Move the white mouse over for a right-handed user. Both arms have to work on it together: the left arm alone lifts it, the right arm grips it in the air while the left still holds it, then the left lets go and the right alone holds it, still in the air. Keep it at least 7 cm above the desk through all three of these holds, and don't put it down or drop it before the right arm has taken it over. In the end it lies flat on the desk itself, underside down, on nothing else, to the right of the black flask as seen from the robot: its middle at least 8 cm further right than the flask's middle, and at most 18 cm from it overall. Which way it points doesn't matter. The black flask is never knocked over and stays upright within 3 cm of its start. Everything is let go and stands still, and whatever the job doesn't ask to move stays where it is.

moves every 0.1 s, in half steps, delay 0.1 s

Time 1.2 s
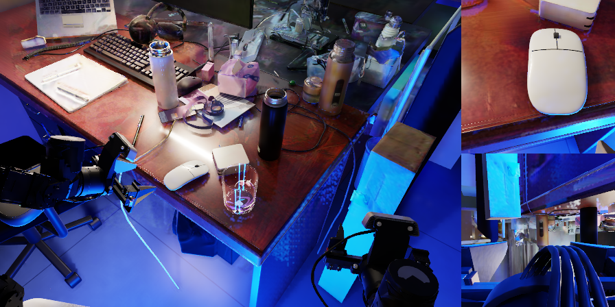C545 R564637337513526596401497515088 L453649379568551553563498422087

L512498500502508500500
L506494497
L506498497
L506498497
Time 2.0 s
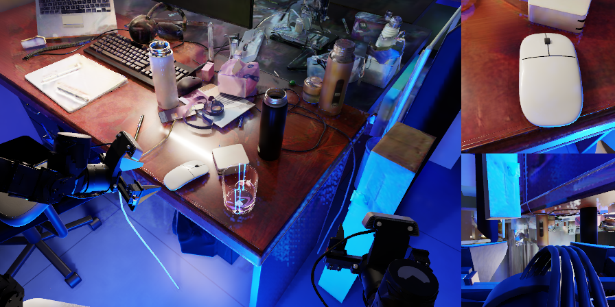C545 R564637337513526596401497515088 L455649380570550550559498419087

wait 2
L507492493
L514486486500498500500
L540500498500494500500
L561522513498488500500
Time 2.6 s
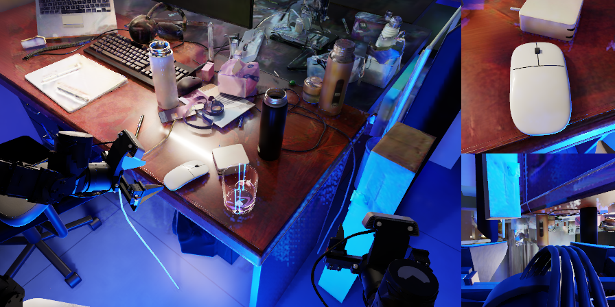C545 R564637337513526596401497515088 L458647379571549550557500418087

L554528524498488500500
L538522532502490500500
L523522531502494500500
L522524525
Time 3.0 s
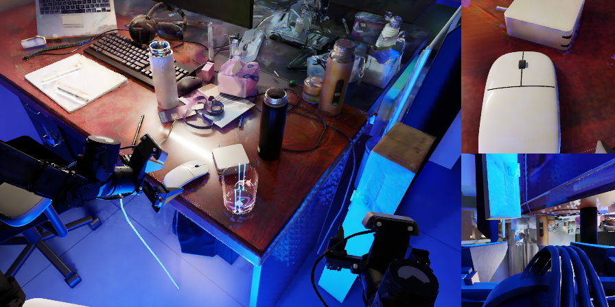C545 R564637337513526596401497515088 L468653382569551551560499420087

L517518520
L513514516
L506508513
L504506512
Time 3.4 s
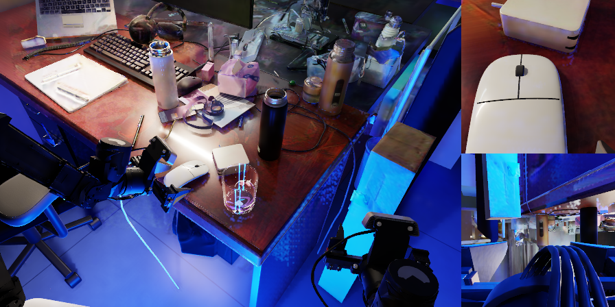C545 R564637337513526596401497515088 L471656384569551551560499420087

L501502508502496500460
L499502506502496500460
L499502504500496500472
L496502503500496500489
